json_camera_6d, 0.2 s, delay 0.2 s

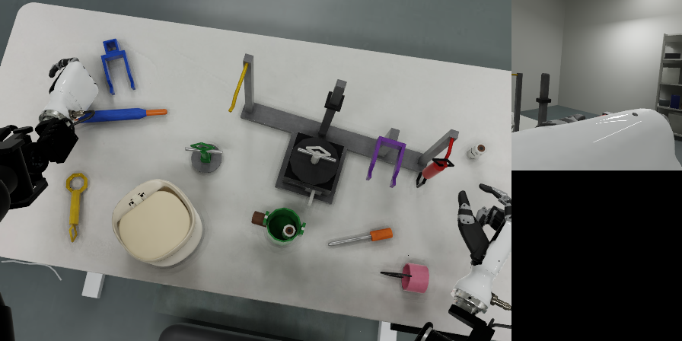R 343 30 788, -35 -94 -1, 94 -35 0, 25, tips -42 130 183, -42 176 195, -48 131 147, -67 136 137, -87 143 130. L -387 -165 1030, -48 -16 86, 69 -68 26, 22, tips 17 112 196, 17 170 199, 28 130 154, 49 134 149, 71 139 144. Camera 967, 0 -26 -97
{"right": {"position": [0.343, 0.030, 0.788], "rotation": [-0.001, 0.010, -1.000, 0.938, -0.345, -0.005], "gripper": 0.025, "thumb": [-0.042, 0.130, 0.183], "index": [-0.042, 0.176, 0.195], "middle": [-0.048, 0.131, 0.147], "ring": [-0.067, 0.136, 0.137], "little": [-0.087, 0.143, 0.130]}, "left": {"position": [-0.387, -0.165, 1.030], "rotation": [-0.540, -0.718, -0.438, 0.690, -0.676, 0.258], "gripper": 0.022, "thumb": [0.017, 0.112, 0.196], "index": [0.017, 0.170, 0.199], "middle": [0.028, 0.130, 0.154], "ring": [0.049, 0.134, 0.149], "little": [0.071, 0.139, 0.144]}}

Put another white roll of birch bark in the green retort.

{"right": {"position": [0.343, 0.030, 0.788], "rotation": [0.000, 0.009, -1.000, 0.939, -0.345, -0.003], "gripper": 0.032, "thumb": [-0.042, 0.131, 0.183], "index": [-0.042, 0.175, 0.195], "middle": [-0.048, 0.131, 0.147], "ring": [-0.067, 0.136, 0.137], "little": [-0.087, 0.143, 0.130]}, "left": {"position": [-0.386, -0.166, 1.025], "rotation": [-0.543, -0.717, -0.438, 0.689, -0.678, 0.255], "gripper": 0.006, "thumb": [0.017, 0.112, 0.196], "index": [0.017, 0.170, 0.199], "middle": [0.028, 0.130, 0.154], "ring": [0.049, 0.134, 0.149], "little": [0.071, 0.139, 0.144]}}
